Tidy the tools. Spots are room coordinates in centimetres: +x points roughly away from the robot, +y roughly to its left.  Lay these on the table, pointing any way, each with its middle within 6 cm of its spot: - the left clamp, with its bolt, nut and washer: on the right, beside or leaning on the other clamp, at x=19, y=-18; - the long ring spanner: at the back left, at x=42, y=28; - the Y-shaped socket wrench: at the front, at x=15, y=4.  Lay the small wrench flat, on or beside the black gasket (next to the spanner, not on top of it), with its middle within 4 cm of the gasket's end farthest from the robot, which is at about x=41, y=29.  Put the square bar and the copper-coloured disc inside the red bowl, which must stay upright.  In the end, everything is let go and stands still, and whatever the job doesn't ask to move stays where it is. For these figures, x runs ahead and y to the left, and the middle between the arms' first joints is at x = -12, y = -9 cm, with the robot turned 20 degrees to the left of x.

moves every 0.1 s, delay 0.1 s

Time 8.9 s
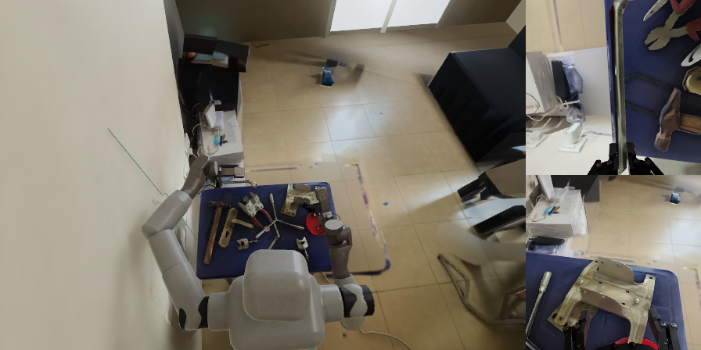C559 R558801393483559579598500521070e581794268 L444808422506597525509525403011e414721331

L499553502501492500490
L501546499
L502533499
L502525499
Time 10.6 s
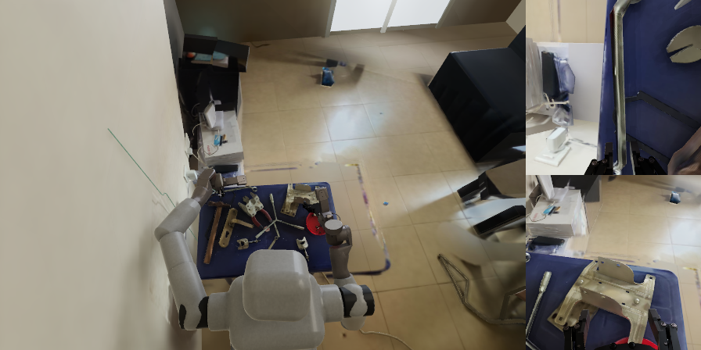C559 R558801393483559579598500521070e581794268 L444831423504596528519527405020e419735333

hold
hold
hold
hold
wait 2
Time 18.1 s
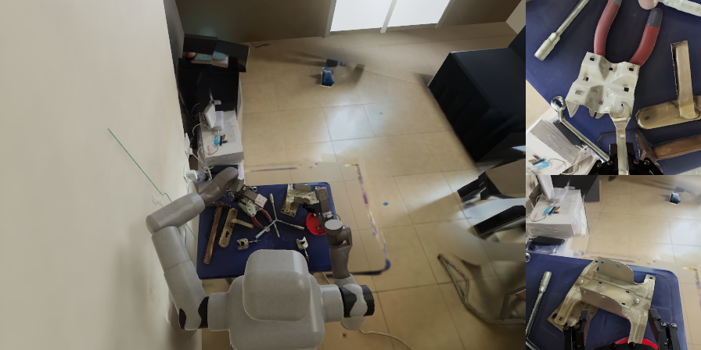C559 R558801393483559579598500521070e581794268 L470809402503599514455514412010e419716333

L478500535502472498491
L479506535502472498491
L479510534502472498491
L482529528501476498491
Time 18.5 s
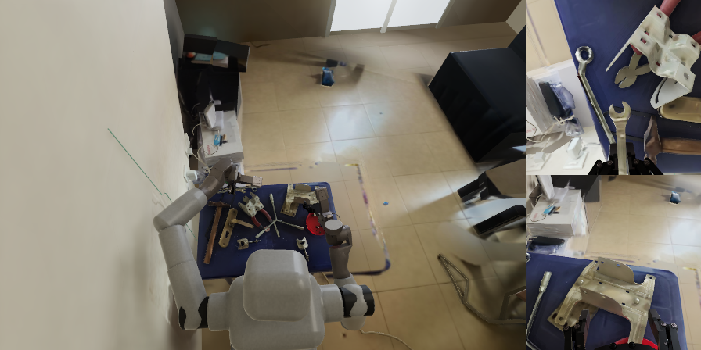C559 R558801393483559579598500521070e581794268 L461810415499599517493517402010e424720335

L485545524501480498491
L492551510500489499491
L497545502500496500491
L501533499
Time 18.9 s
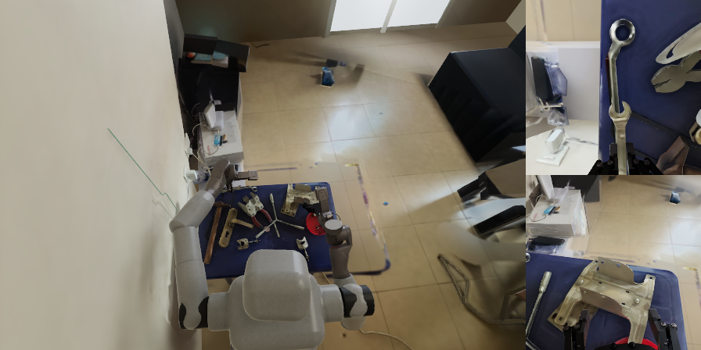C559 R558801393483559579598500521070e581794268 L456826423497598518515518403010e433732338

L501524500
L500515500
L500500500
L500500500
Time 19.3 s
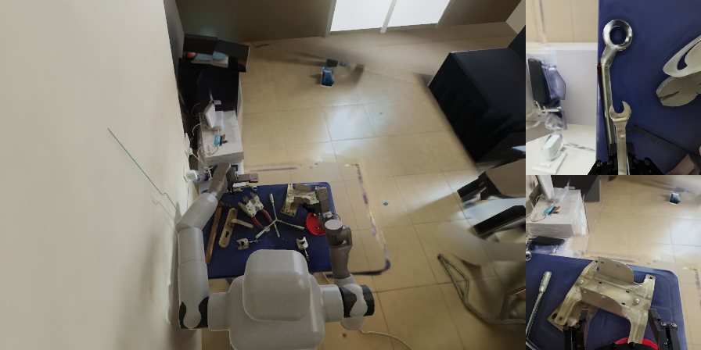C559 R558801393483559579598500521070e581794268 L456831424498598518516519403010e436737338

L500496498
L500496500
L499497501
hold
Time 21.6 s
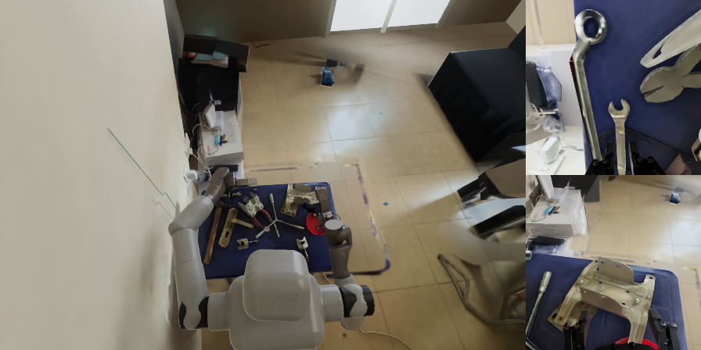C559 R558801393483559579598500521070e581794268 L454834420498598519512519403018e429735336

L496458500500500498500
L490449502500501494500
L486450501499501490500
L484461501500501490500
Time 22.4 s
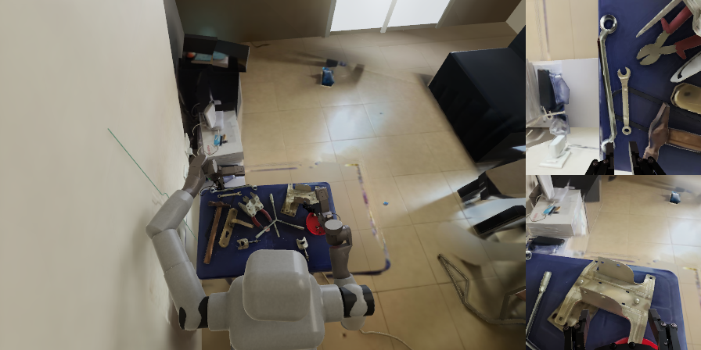C559 R558801393483559579598500521070e581794268 L448809419514598517512515402018e416723332

L499497500
hold
hold
hold
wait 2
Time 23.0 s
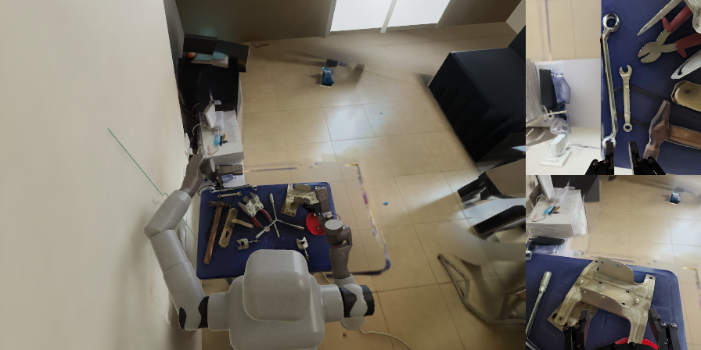C559 R558801393483559579598500521070e581794268 L447808419515597517512515402018e415723331

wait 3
R491499496499495498500
R481499491498491497500
R465497484496483494500
R454497479495477491500
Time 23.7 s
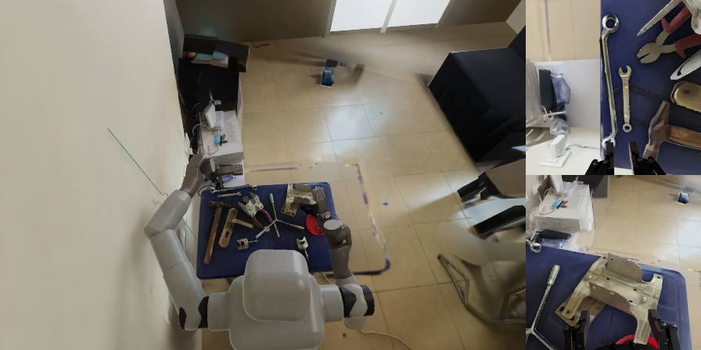C559 R552802390478562576595498530070e586793270 L447808419515597517512515402018e415723331

R450497478495474490500
R450500477495474490500
R452503477494474489500
R455505478495475488500e547450568
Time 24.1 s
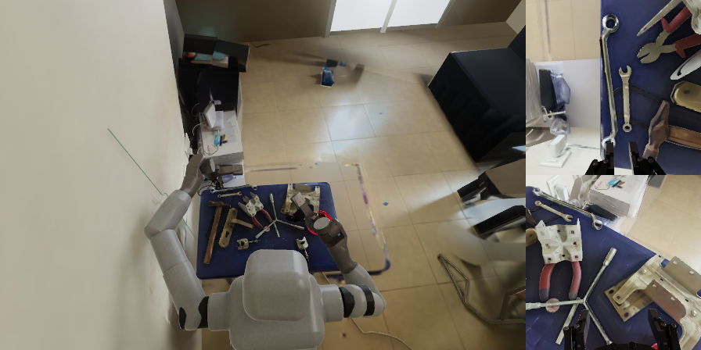C559 R531802380460570559578492562070e602785283 L447808419515597517512515402018e415723331

R456507479495474487500e525454568
R455508480496474488500
R453509482496474490500
R452512481496474490500
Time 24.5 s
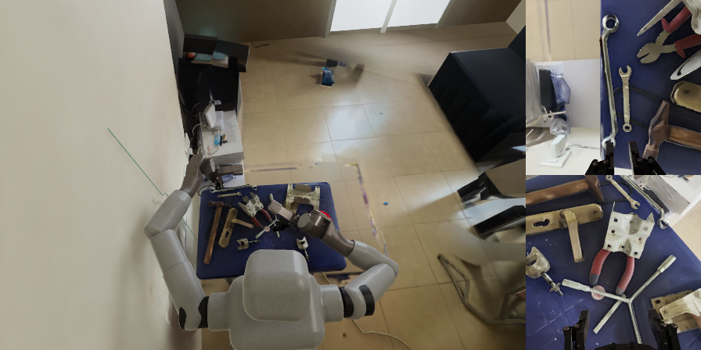C559 R512806369454581536549489587070e610769307 L447808419515597517512515402018e415723331

R451514481496475490500
R450515480495475490500
R450518480495475491500e455463552
R451520481496475491500e448461547
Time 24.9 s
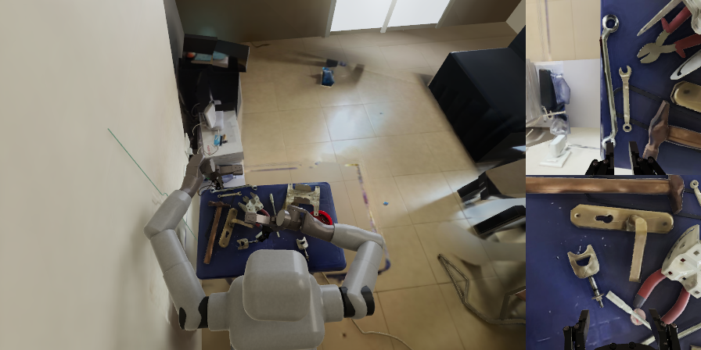C559 R492813358456589512513494599070e597759328 L447808419515597517512515402018e415723331

R462519485497479491500
R468516489498482493500
R478512493499488495500
R485508496500492496500
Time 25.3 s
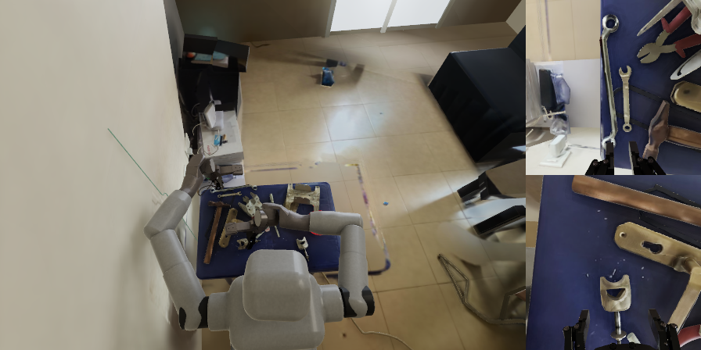C559 R477820351464593495485499599070e580748340 L447808419515597517512515402018e415723331

R493504498500496498500
R497501500
hold
hold
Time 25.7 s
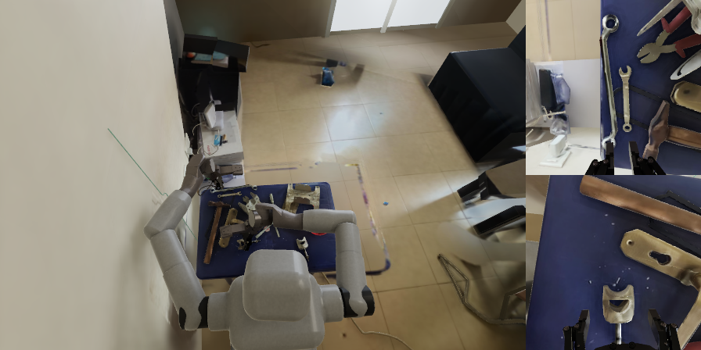C559 R474822351467594493480500598070e574746342 L447808419515597517512515402018e415723331

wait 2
R499511500
R498521500500499500500
R499527498
R500526498
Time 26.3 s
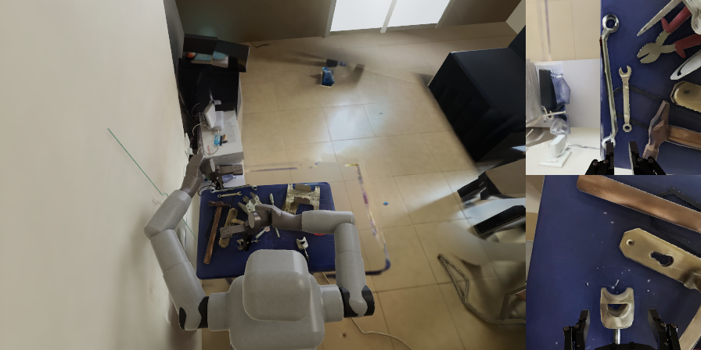C559 R474827351467594493479500598070e573748342 L447808419515597517512515402018e415723331

R501519498
R501512498
R500506499500500500460
R499503499500500500460
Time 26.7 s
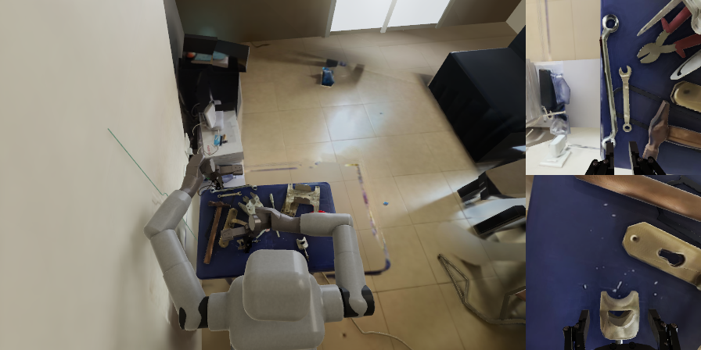C559 R474833351467594493479500598064e572751341 L447808419515597517512515402018e415723331

R499502499500500500460
R500501499500500500460
R500501500500500500460
R500501500500500500460
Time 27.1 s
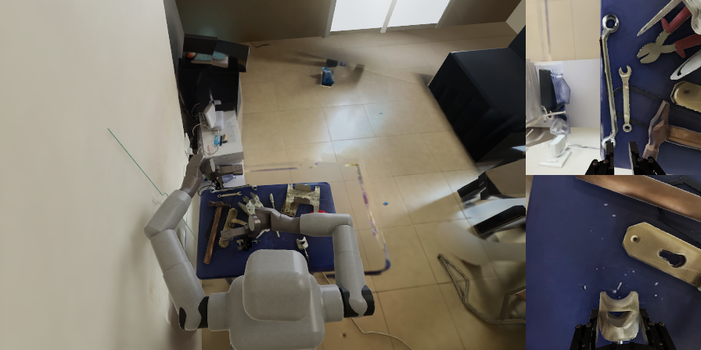C559 R474833351467594493479500598047e572751341 L447808419515597517512515402018e415723331

R500495499
R501489499
R505474499500497500490
R508462500500496501490
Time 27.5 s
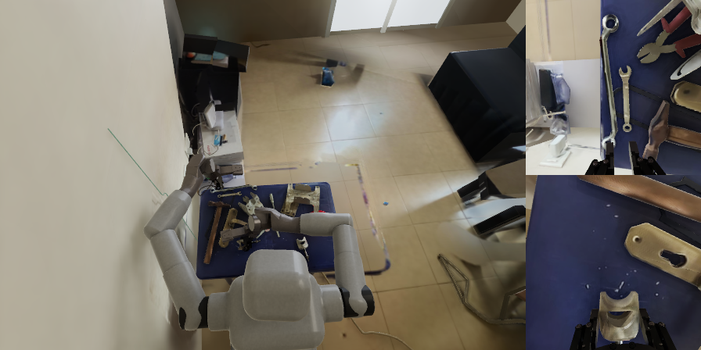C559 R474831350468594492477500597047e574749341 L447808419515597517512515402018e415723331

R525465498501487501490
R541474493501477501490
R554488493501474499490
R555495494501474499490
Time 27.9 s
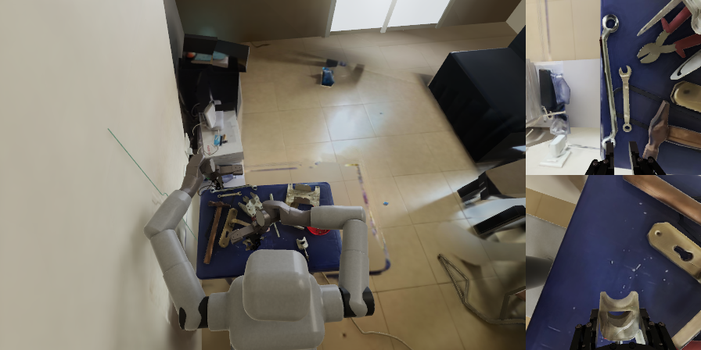C559 R486819346469594484454500589047e583738342 L447808419515597517512515402018e415723331

R555499492501474499490
R555499491501474499490
R554499490500474500490
R553499490500474500490
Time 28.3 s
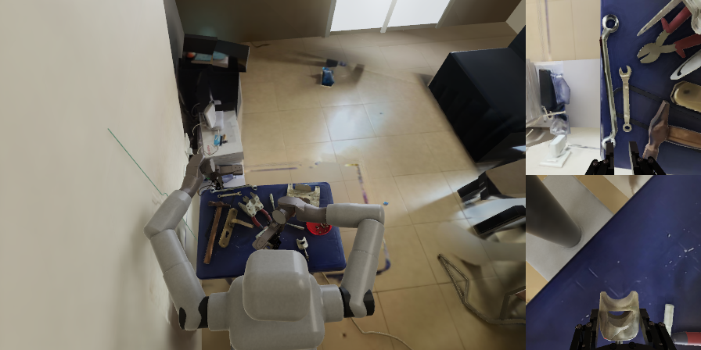C559 R508819342478594474423500564047e595729339 L447808419515597517512515402018e415723331

R553500490500474500490
R552499489500474500490
R553499490500474500490
R552499489501474500490e518481487
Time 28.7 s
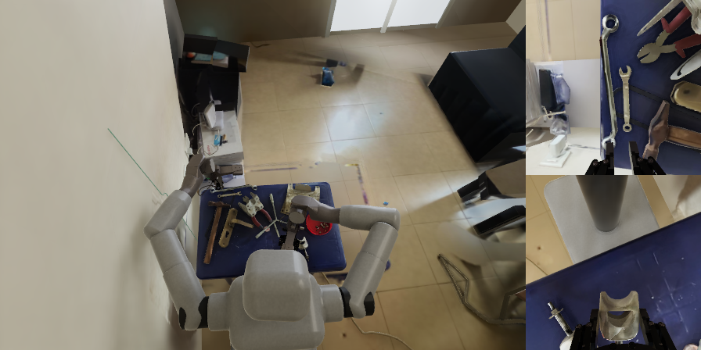C559 R529819338490594467404500529047e605725334 L447808419515597517512515402018e415723331

R552500489501474500490e517479487
R553498489500473499490
R552503490500474499490
R550507489500474500490
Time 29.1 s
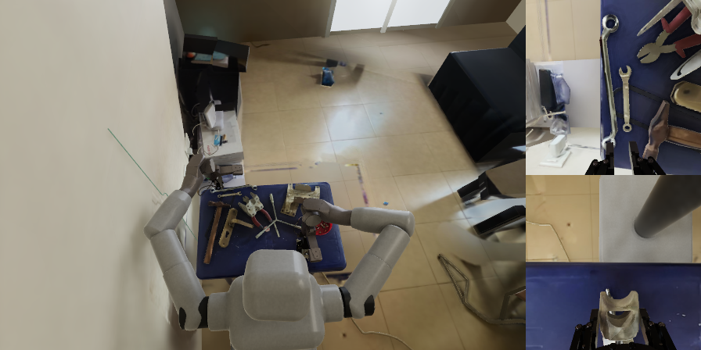C559 R551819334504594467401500488047e612720329 L447808419515597517512515402018e415723331

R534520490499483500490e510502491
R517531493499493501490e500508500
R507529495
R502522495
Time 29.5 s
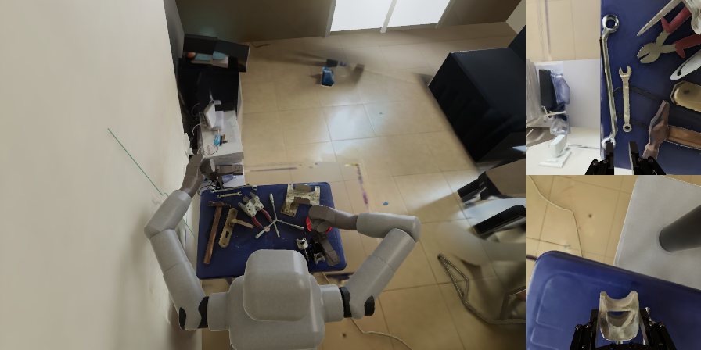C559 R563828332511594469405500467047e616721326 L447808419515597517512515402018e415723331

R499514497
R498509499
R498504500
R498501500
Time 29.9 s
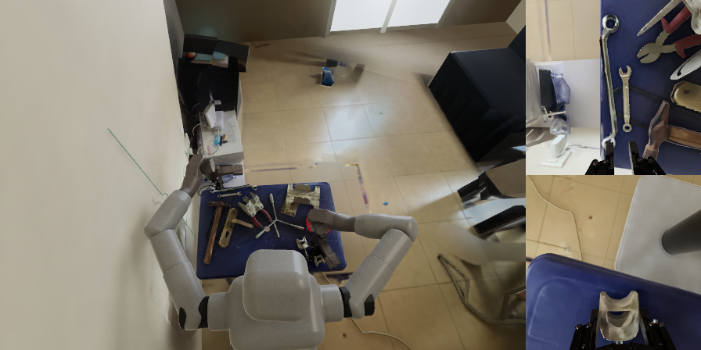C559 R564833331511594468406500467047e615724327 L447808419515597517512515402018e415723331

R498500500
R498500500
R498500500
R498500500
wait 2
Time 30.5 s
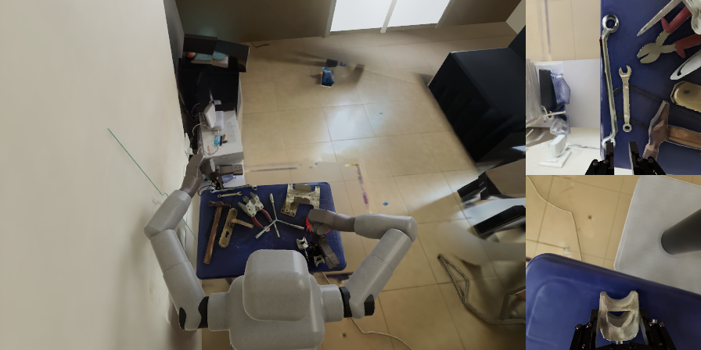C559 R563833331511594468405500467047e615725327 L447808419515597517512515402018e415723331

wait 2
R500500500500500500514
R500499500500500500507
R500499500500500500506
hold
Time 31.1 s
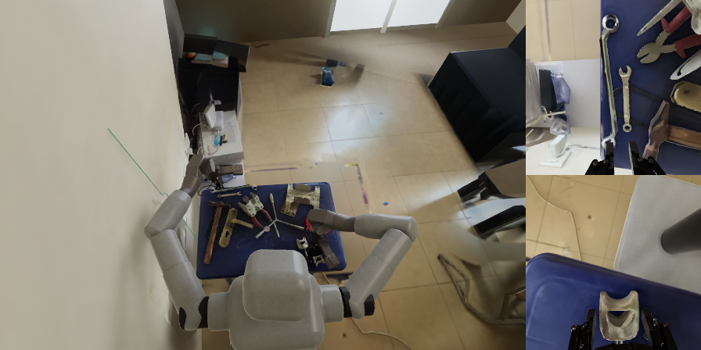C559 R563833331511594468405500467055e615725327 L447808419515597517512515402018e415723331

R500496500
R500493500
R501495501
R501499500
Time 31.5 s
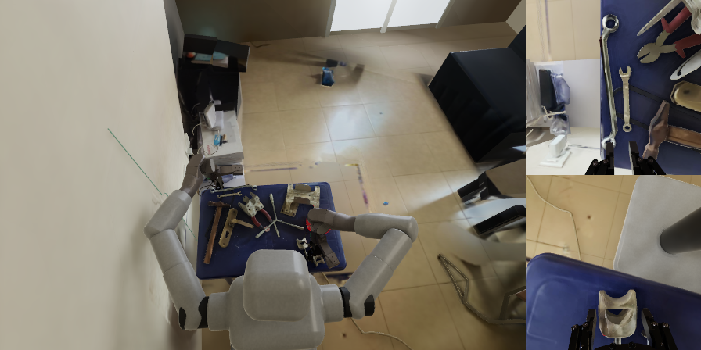C559 R563832331510594468405499468055e615724327 L447808419515597517512515402018e415723331

hold
hold
R501488499
R501476500
R488467518503491504473
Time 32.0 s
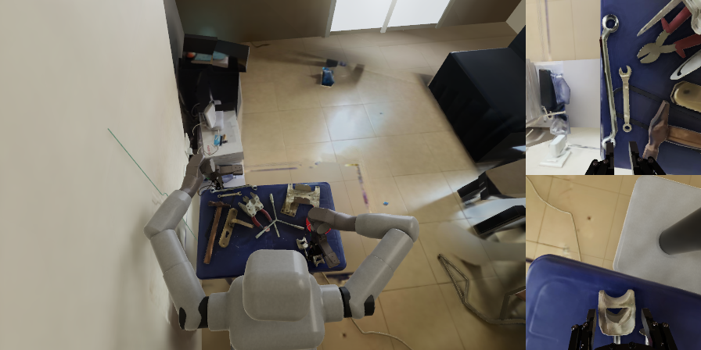C559 R563828331510594468405499468055e615722327 L447808419515597517512515402018e415723331

R476465533505482507473
R464477546507477508483
R459490553508475507500
R456501551506474504500e447490534
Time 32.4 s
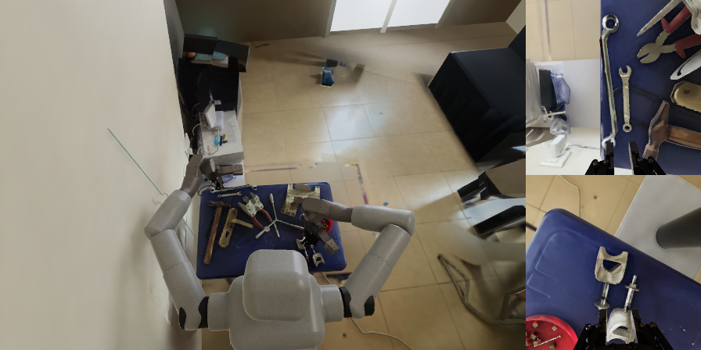C559 R553818345509597477417495444028e609717331 L447808419515597517512515402018e415723331

R455505549506474501500e428470536
R460507554505472496500e412466532
R460509559505471495500e406477524
R463510555503473495500e417494516
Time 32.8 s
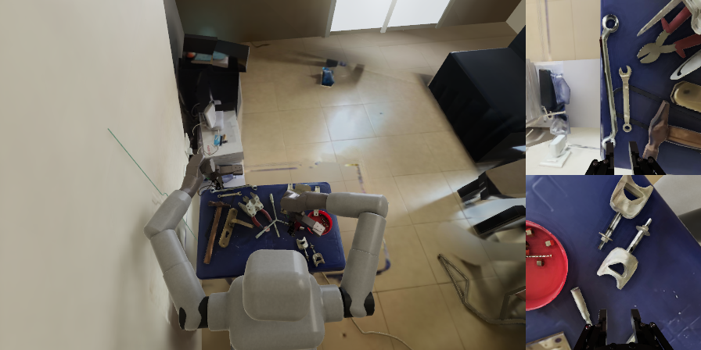C559 R536820362511598486439496421028e586712342 L447808419515597517512515402018e415723331

R465510550502476495500e427504510
R473508536501482496500e445508505
R481507523501488497500e463508502
R493504511500495499500
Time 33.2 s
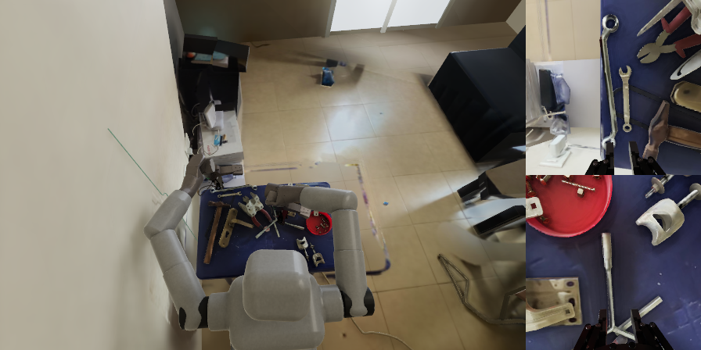C559 R525823377518598492463500407028e564712345 L447808419515597517512515402018e415723331

R500502503
R502501501
hold
hold
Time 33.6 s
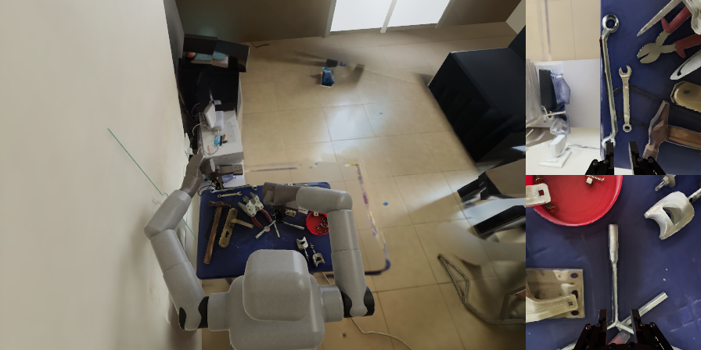C559 R524824379519598492465499406028e561713345 L447808419515597517512515402018e415723331

R502512502
R504523504501499500500
R504528502
R502526499
R501519499e502522501
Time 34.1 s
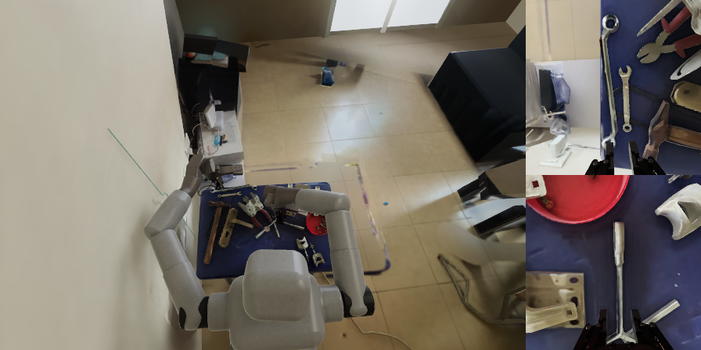C559 R524831380518598493466500406028e560718346 L447808419515597517512515402018e415723331

R501512499e504518501
R498506498499501500472
R500503499499501500472
R500501501500500500485
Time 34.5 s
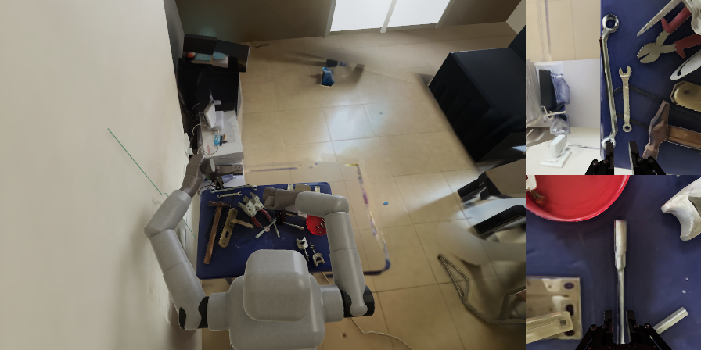C559 R524836380519598493466500406009e561723346 L447808419515597517512515402018e415723331

R500500500500500500493
R500500500500500500492
R501500500500500500492
R502494500
R502488500500501500492
R503473501500502500492
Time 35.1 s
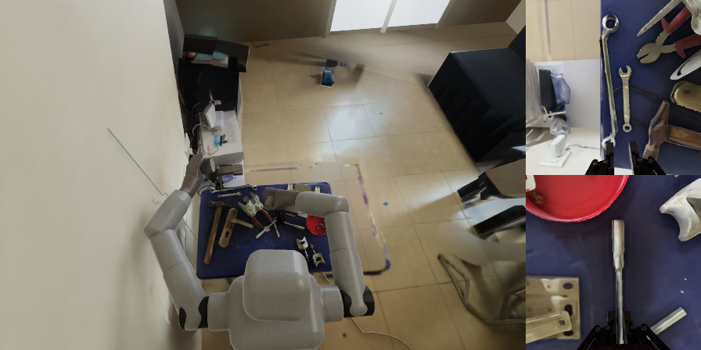C559 R525835379519598493466500406009e561722346 L447808419515597517512515402018e415723331

R502461501500503500492
R500447502501503500492
R498438501501502501492
R494447492502511503492
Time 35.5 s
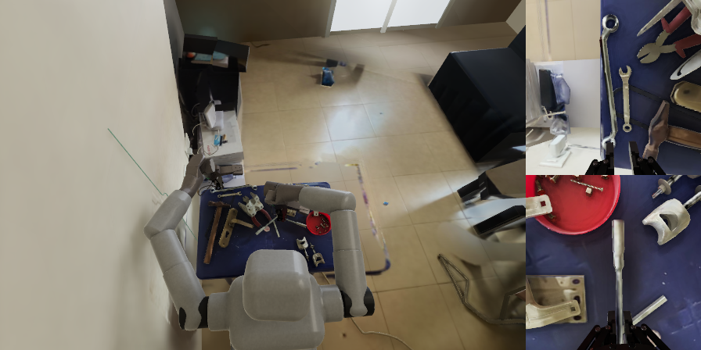C559 R526819378519598491462499407009e564712345 L447808419515597517512515402018e415723331

R492460484502520505492
R495481478500526504492e505469490
R494493477498529504492e504478492
R491501474498531503492
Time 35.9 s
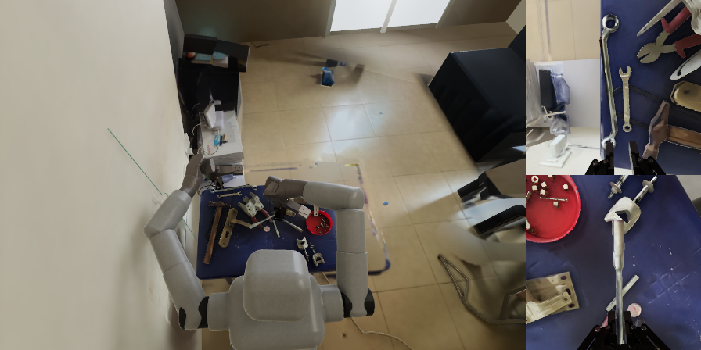C559 R521808371510599487441495419009e565698341 L447808419515597517512515402018e415723331

R489503472498532502492
R486500471499532500492
R485497471500530498492e496482490
R481498469500528497492e499488493
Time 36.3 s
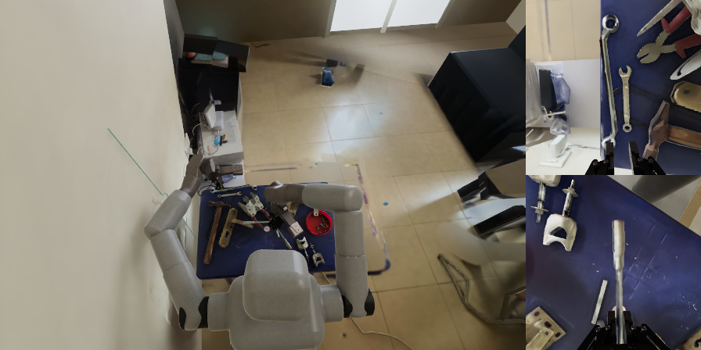C559 R515809360499598482413491452009e561689338 L447808419515597517512515402018e415723331

R475499466499526499492
R476507469499525497492
R477514471498525495492e492512506
R480532476497522494492e496534517
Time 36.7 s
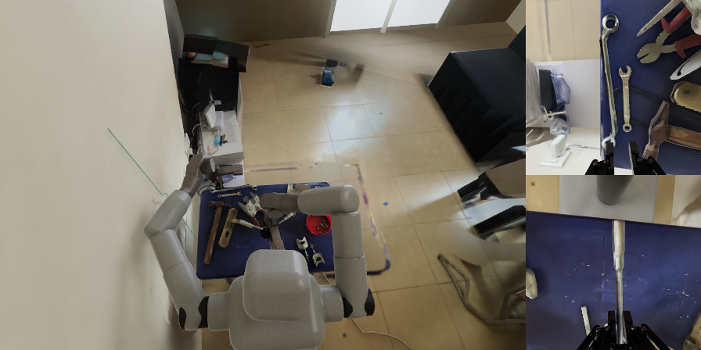C559 R506810348496598483401494491009e557688336 L447808419515597517512515402018e415723331

R480546475495519496492
R489548484497511497492
R496542492498503499492e504546515
R501532499e515543514
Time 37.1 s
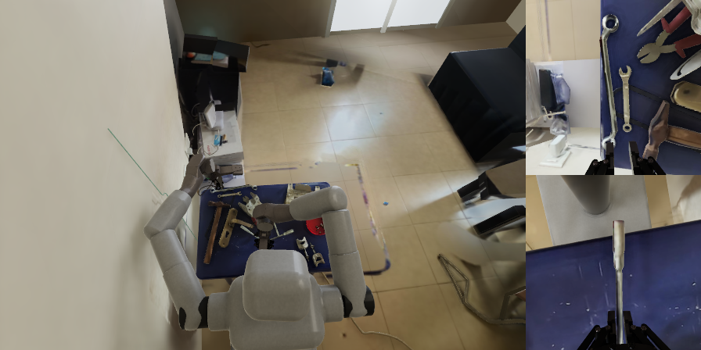C559 R500826341498598481401500512009e554701342 L447808419515597517512515402018e415723331

R498523496
R497514497
R498509500e511521504
R500504501e512516503
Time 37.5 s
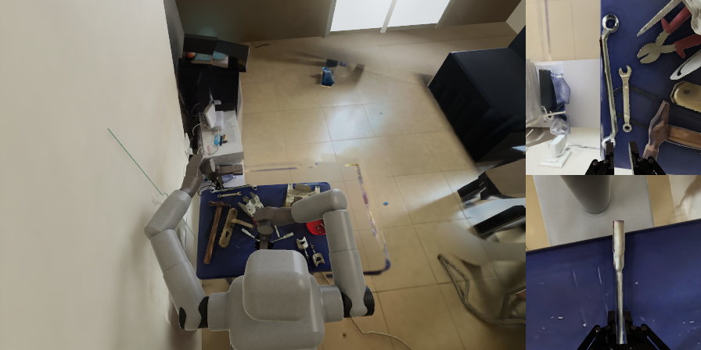C559 R500835340498598480401500512009e557712345 L447808419515597517512515402018e415723331

R498501499
hold
hold
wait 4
R500500500500500500516
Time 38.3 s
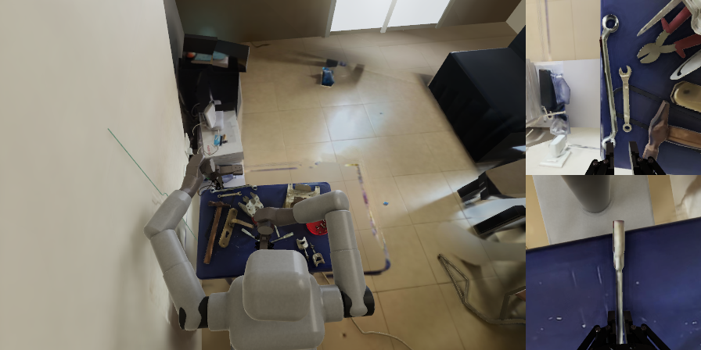C559 R500836340497598480401500513009e560715346 L447808419515597517512515402018e415723331

R500499500500500500516
R500496500500500500513e512510502
R500493500e517513502
R498496497
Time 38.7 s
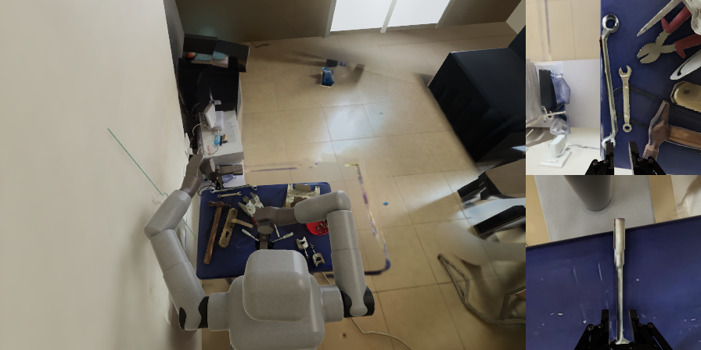C559 R500834341498598480401500512023e562717346 L447808419515597517512515402018e415723331

R499499497
hold
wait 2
R501489500
R501478500
